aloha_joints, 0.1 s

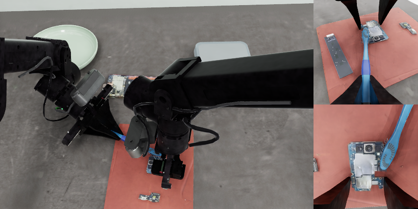R joints 50 113 80 -55 2 -25, 245 -35 15, -1 0 -100, 96 -27 -1, 42. L joints -13 134 97 -76 56 122, 324 81 23, -44 -74 -50, -86 52 -1, 9. Camera -75 21 612, 63 -5 -78, -7 -100 0
[-0.220, 2.340, 1.689, -1.328, 0.972, 2.135, 0.11, 0.872, 1.973, 1.393, -0.964, 0.037, -0.444, 0.48]

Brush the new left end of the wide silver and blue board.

[-0.223, 2.323, 1.672, -1.299, 0.952, 2.108, 0.00, 0.872, 1.973, 1.393, -0.964, 0.037, -0.445, 0.42]
